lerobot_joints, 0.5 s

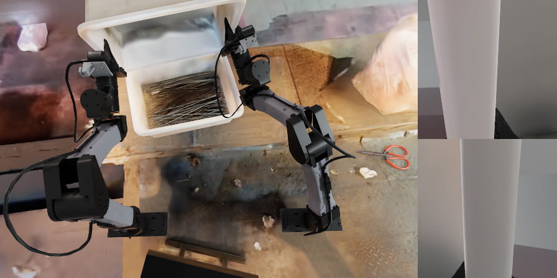R joints 27 136 99 67 2 -5, 586 -22 339, 79 35 51, 37 -93 6, 12. L joints 5 98 53 68 2 3, 495 342 356, 92 3 38, 6 -100 -6, 12. Camera 26 50 856, 33 0 -94, -3 -100 -1
{"right_j1.pos": 26.8, "right_j2.pos": 136.2, "right_j3.pos": 99.5, "right_j4.pos": 67.5, "right_j5.pos": 2.2, "right_j6.pos": -5.2, "right_grip.pos": 13, "left_j1.pos": 4.6, "left_j2.pos": 98.0, "left_j3.pos": 52.9, "left_j4.pos": 68.0, "left_j5.pos": 2.1, "left_j6.pos": 3.1, "left_grip.pos": 13}

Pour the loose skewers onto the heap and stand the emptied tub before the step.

{"right_j1.pos": 26.6, "right_j2.pos": 136.1, "right_j3.pos": 98.6, "right_j4.pos": 67.0, "right_j5.pos": 4.4, "right_j6.pos": -6.6, "right_grip.pos": 0, "left_j1.pos": 4.6, "left_j2.pos": 99.0, "left_j3.pos": 53.4, "left_j4.pos": 67.8, "left_j5.pos": 2.9, "left_j6.pos": 3.0, "left_grip.pos": 0}
